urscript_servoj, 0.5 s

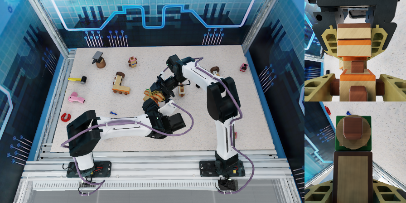R joints 26 121 98 -63 -59 31, 308 6 145, -36 79 -50, -25 -59 -77, 31. L joints -73 103 72 -41 -64 -13, 256 5 160, 89 15 -42, -26 -59 -76, 53. Camera -165 -2 933, 49 1 -87, -1 -100 -2
servoj([0.4463, 2.1167, 1.7032, -1.0978, -1.0367, 0.5405]) # right
rq_move(169) # right
servoj([-1.2671, 1.7987, 1.2530, -0.7238, -1.1086, -0.2268]) # left
rq_move(110) # left

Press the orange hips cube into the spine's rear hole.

rq_move(207) # right
servoj([-1.2611, 1.7948, 1.2554, -0.7163, -1.1128, -0.2301]) # left
rq_move(145) # left
